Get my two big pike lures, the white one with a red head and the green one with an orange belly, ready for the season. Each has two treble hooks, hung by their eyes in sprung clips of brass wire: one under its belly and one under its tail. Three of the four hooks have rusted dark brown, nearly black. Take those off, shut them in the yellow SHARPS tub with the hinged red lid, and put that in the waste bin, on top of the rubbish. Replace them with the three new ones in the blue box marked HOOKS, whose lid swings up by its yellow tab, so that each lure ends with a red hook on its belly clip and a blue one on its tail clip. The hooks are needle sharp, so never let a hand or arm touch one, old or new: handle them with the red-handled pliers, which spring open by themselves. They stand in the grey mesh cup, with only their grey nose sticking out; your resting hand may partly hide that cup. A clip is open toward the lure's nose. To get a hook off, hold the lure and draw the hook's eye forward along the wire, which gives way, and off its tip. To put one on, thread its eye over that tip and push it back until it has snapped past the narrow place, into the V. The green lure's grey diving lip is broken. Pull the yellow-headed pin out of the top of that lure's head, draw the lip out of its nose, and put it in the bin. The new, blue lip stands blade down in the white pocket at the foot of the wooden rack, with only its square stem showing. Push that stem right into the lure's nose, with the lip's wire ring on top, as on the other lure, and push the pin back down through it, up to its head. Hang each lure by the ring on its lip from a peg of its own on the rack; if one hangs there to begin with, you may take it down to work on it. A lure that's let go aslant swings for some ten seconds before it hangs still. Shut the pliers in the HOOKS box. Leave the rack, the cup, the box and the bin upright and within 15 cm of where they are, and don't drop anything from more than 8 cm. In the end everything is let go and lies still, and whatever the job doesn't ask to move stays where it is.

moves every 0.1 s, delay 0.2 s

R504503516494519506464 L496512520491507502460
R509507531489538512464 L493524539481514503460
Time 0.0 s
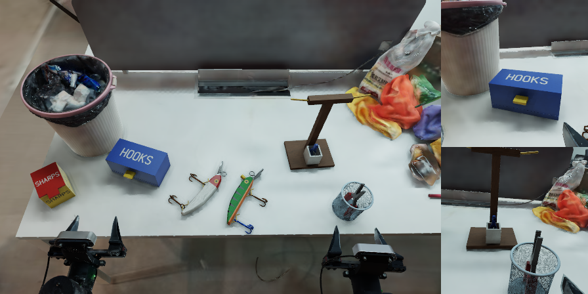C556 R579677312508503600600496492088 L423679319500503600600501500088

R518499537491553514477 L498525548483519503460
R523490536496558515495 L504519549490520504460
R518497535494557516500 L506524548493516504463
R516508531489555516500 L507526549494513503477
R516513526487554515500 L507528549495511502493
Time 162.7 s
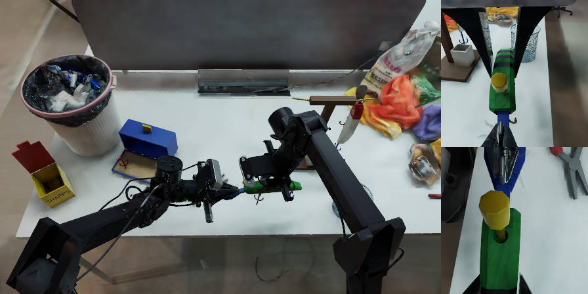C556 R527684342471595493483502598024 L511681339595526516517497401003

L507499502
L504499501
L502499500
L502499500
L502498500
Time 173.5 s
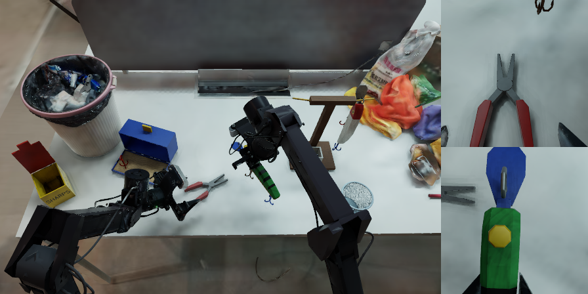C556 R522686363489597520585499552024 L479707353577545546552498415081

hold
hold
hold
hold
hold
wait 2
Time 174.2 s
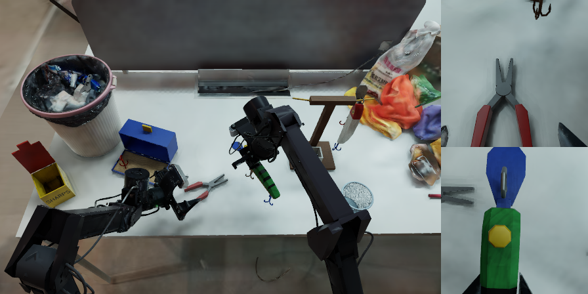C556 R522686363489597520585499552024 L479707353577544545551498414081

hold
hold
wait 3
L503508505
L507515508
L507518508
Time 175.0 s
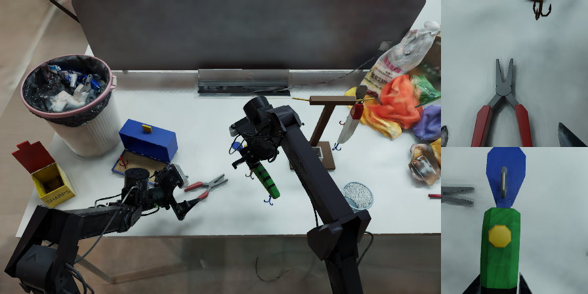C556 R522686363489597520585499552024 L480707353578544545551499414081

L505517506
L502514507
L502512506
L501510505
L501509504
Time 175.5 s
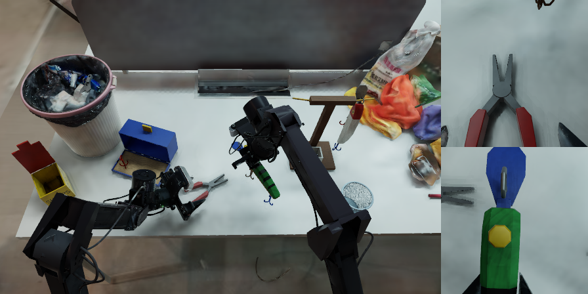C556 R522686363489597520585499552024 L482714355578544544550499413081

L499510503
L499511503
L500511503
L499508502
L499504502
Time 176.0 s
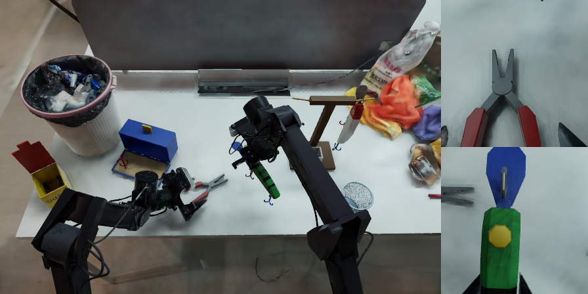C556 R522686363489597520585499552024 L483717356578544544550499413081

L498503502500498500468
L498504502500498500468
L498504501499498500479
L498505500498499501495
L498505500
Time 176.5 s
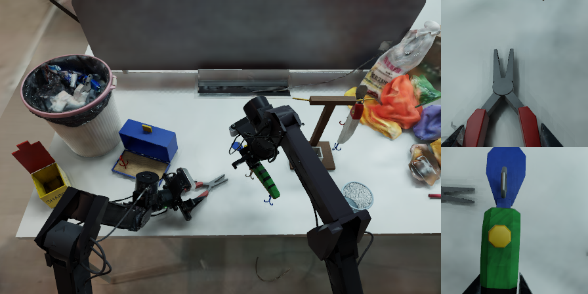C556 R522686363489597520585499552024 L484717357578542545550500413053

L498505500
L498505500
L498505499499499501506
L498504499
L499504499
L499504499
L498504499
L498491499
L499479498
L501463493
L504447490503501498500
L513446482506502497500
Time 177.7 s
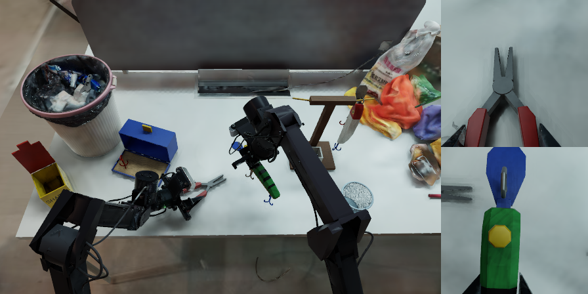C556 R522686363489597520585499552024 L482714355575547545553498415052

L520454474507501498500
L525473481505501498500
L523485495505501497500
L519492503504501497500
L516490505505501497500
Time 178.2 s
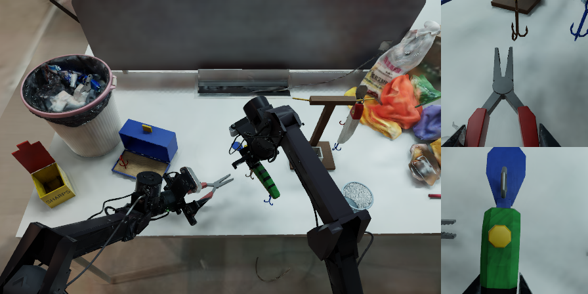C556 R522686363489597520585499552024 L489701346576546547552501414052

L516486505506501496500
L515485504506501496500
L513486504506501496500
L513486505506502496500
L514486505506502496500
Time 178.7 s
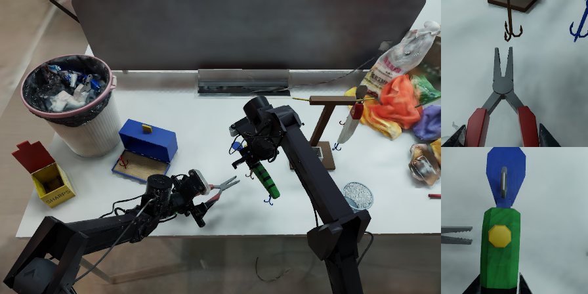C556 R522686363489597520585499552024 L493703347574546548553502415052

L513485504506502496500
L510484504505502496500
L507484504505501496500
L506484504505501496500
L506485503505502496500
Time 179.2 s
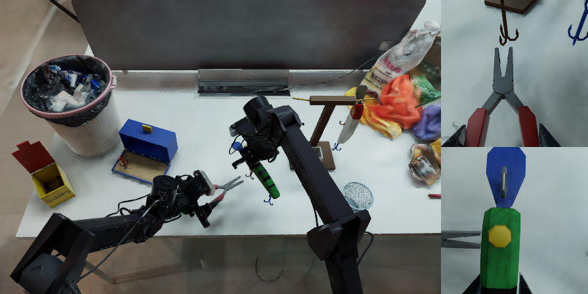C556 R522686363489597520585499552024 L495703347575546548553503415052

L506485503505502496500
L506485502504502496500
L505487501503502497500
L504491500502502497500
L502493501
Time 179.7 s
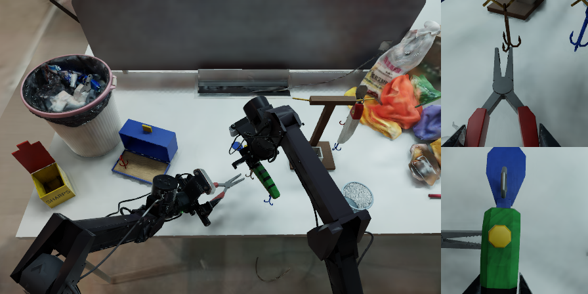C556 R522686363489597520585499552024 L496701348576543549553504415052

L501496501
hold
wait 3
L505499503499500501500
L510498506498501501500
L512500507
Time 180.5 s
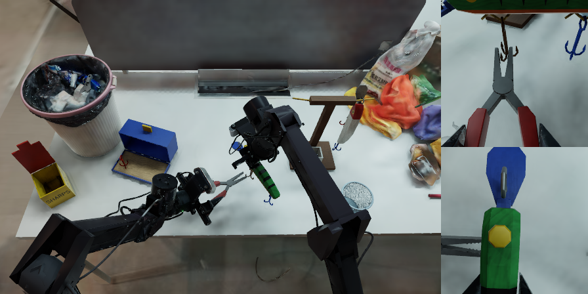C556 R522686363489597520585499552024 L498699349577541549552504415052

L511505506497500502500
L511507506497499502500
L511506507
L506507504
L501506501
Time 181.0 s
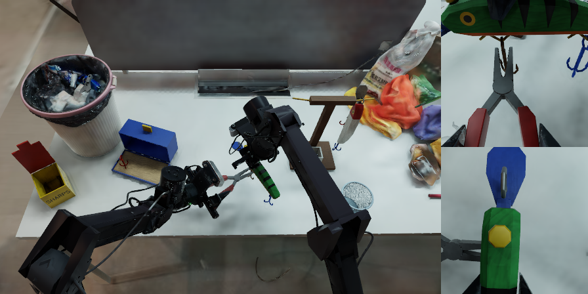C556 R522686363489597520585499552024 L504697352578541547551503414052

L498506501499499501490
L499505501
L499505501499499501460
L499505500499499501460
L499504500499500501460
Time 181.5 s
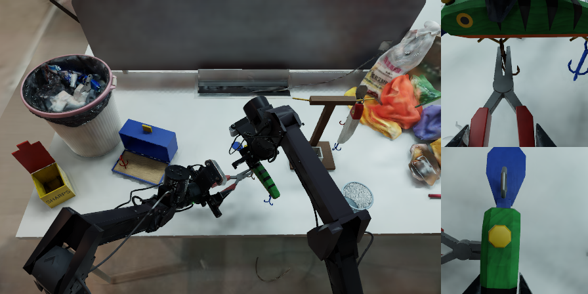C556 R522686363489597520585499552024 L504698352577542547551503414045

L500503500499500501460
L499503500499500501460
L498500502
L497498504
L495497506
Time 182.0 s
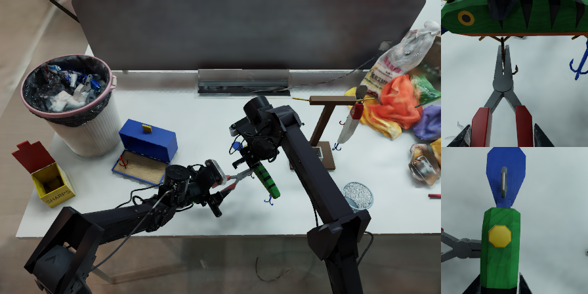C556 R522686363489597520585498552024 L504698353577542547551503414045

L494497507
L493497510
L492498512
R500501498 L491499513
R500501498 L491500513
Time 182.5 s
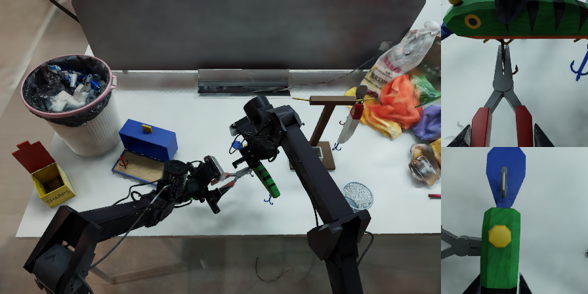C556 R522686364489597521586498552024 L503697355579543545549502413045

R500501497 L491501511501497501490
R500500497 L491502511501497501490
R500500497 L490503513501496501490
R500499497 L489503514501496501490
L492502511501497501490
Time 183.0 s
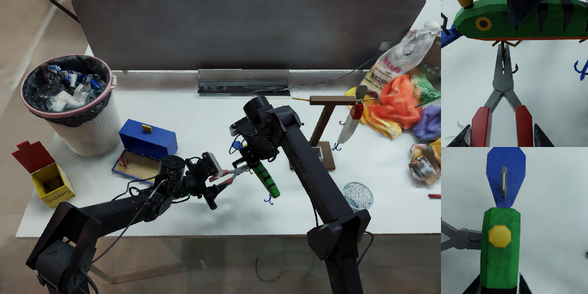C556 R523687363490597520586498552024 L501697358579543545549501413045

R500498503 L498497505
R501498504 L501496502
R501498504 L501497501
R501499503 L501497501
R501499502 L501497501
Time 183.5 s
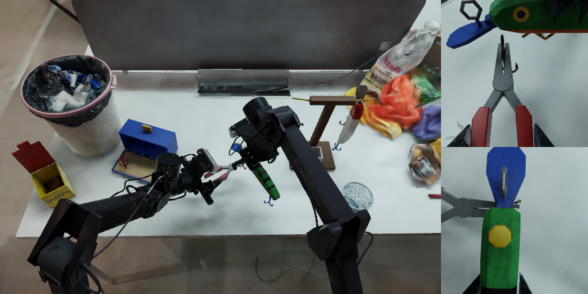C556 R522686362489597520585499552024 L498699361576544547552502415045

L501497501
L501497500
L501498500
L501498500
hold
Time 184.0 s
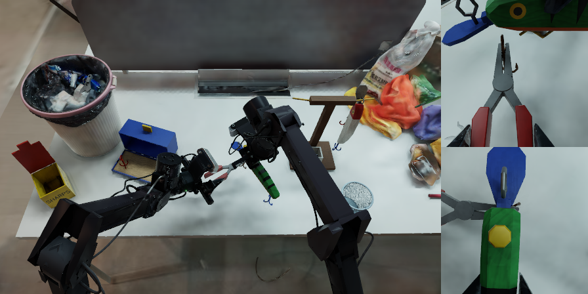C556 R522686363489597520585499552024 L499698361577543547552502414045

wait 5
L481499491500499500490
L463499482499498500490
L444492481495490500490
L435486486492483501490
L431483487488478501490
L428486487485475502490
L427488486483473502490
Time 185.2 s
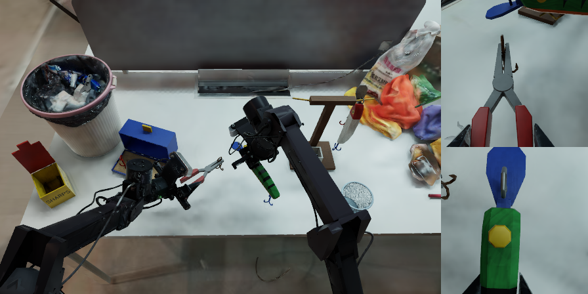C556 R522686363489597520585499552024 L475691355568546557565498424045

L427489485483473502490
L427489484482473502490
L427486485482472502490
L428485484482471501490
L429485482482471501490
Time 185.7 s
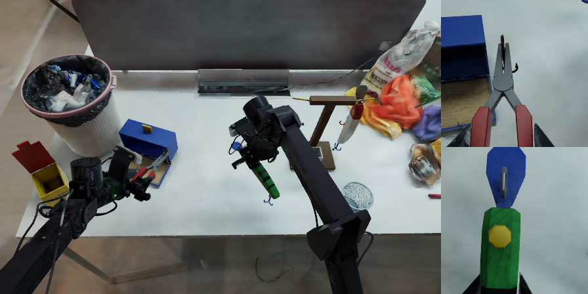C556 R522686363489597520585499552024 L441681351540561568590487459045

L428488481481469501490
L428490481480468501490
L427498482478465501490
L426505482477462501490
L425510481476459501490
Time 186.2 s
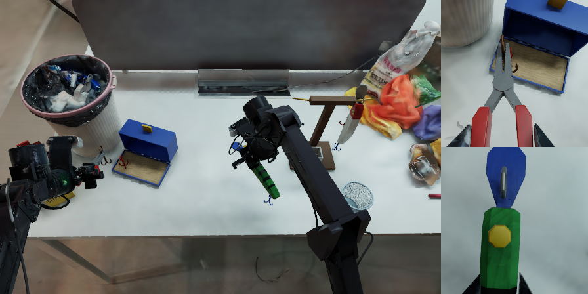C556 R522686363489597520585499552024 L407672347505578562599486509045

L424512481476458501490
L453510484483472500490
L482508487490487500490
L500504491495497499490
L500503495497499500490
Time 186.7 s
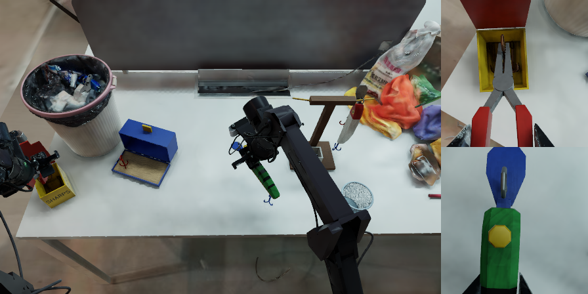C556 R522686363489597520585499552024 L380674343479591536583497556045

L499503495497498500490
L500503495
L499503496
L499502497
L499501498
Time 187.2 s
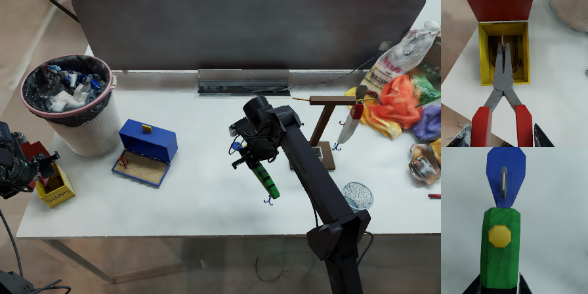C556 R522686363489597520585499552024 L380674342479591534582498557045

hold
hold
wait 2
L500511500
L500522501500501499490
L500526501
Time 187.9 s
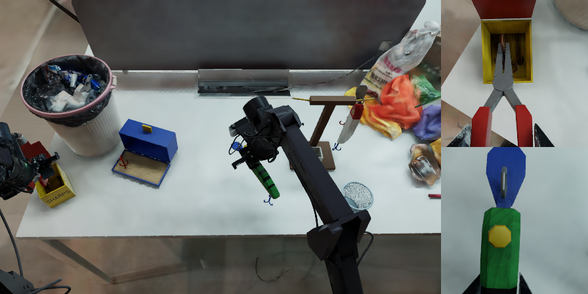C556 R522686363489597520585499552024 L380676342479592533582498557045

L500520504
L500515504
L500512504
L501509503
L501507503
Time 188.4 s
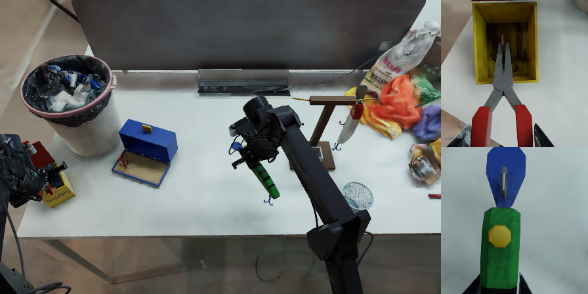C556 R522686363489597520585499552024 L381687341480593532582498557045

L500506503
L500506502
L501506502
L501504502
L501501503
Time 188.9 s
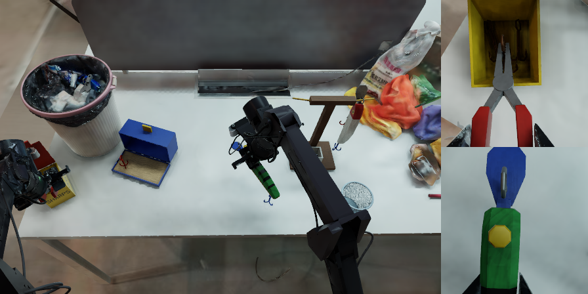C556 R522686363489597520585499552024 L381691341479592532582498557045

L501500503
L501500502501501500514
L501501501501501500506
hold
hold
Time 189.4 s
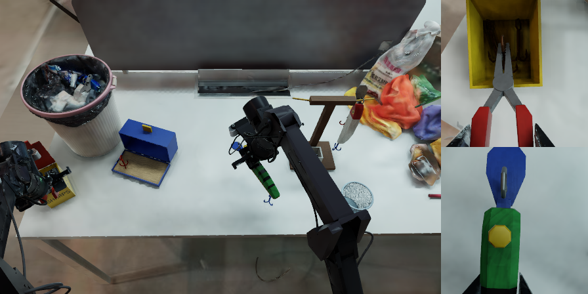C556 R522686363489597520585499552024 L380691342479592533582498557054

hold
hold
L501499501501500500507
hold
hold
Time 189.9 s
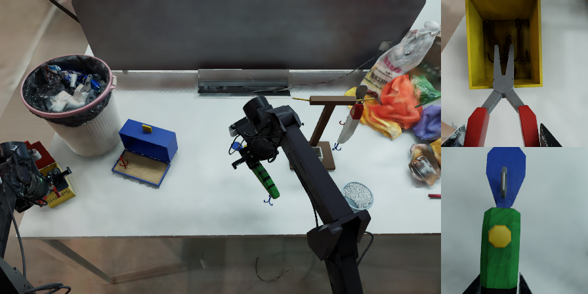C556 R522686363489597520585499552024 L380692342479592533582498557053

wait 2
L500481500
L500462500
L509464502505505501500
L519479501509510502500
L538508503517520504500
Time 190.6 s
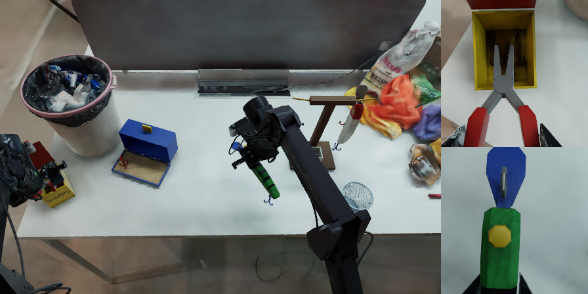C556 R522686363489597520585499552024 L381681343478590537583497556053

L549525508525527506500
L555534510530531508500
L554531512533531510500
L550529515532528510500
L547528519531526510500
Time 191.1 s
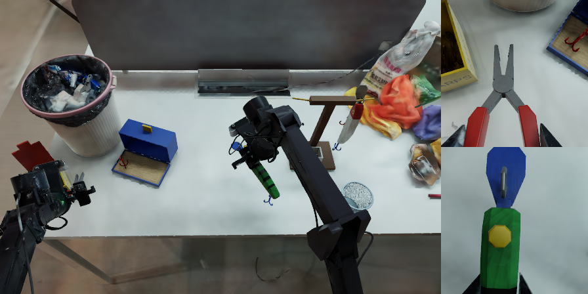C556 R522686363489597520585499552024 L404695341495571570598490518053

L529522526523517508500
L515517529515509505500
L504503523510503503500
L500497511505501502500
L499495505503500501500
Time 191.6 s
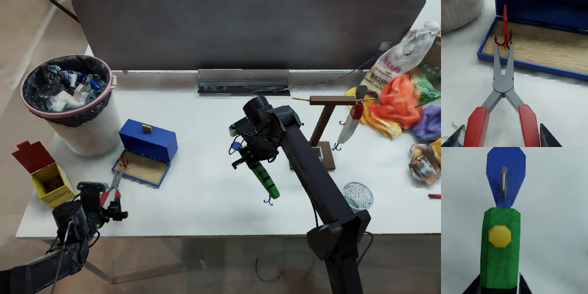C556 R522686363489597520585499552024 L417709349510550586600496491053

L499498502
L499498502
L499499502
hold
hold
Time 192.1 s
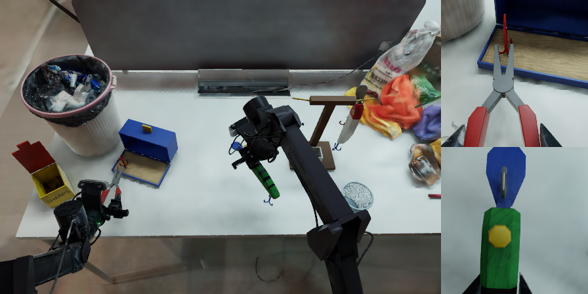C556 R522686363489597520585499552024 L417708350509548587600497491053

hold
hold
L501500506
L502501511
L502501509
L501500507
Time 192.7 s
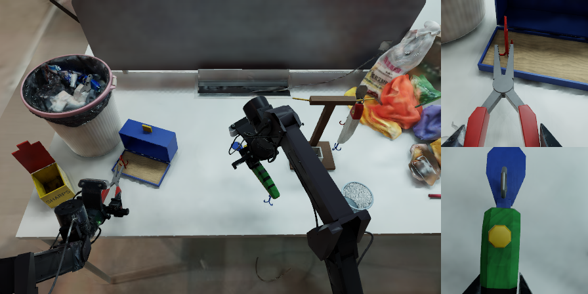C556 R522686363489597520585499552024 L417708352509548587600497491053

L501500507
L501500508
L501501505
L500500505
L500500506
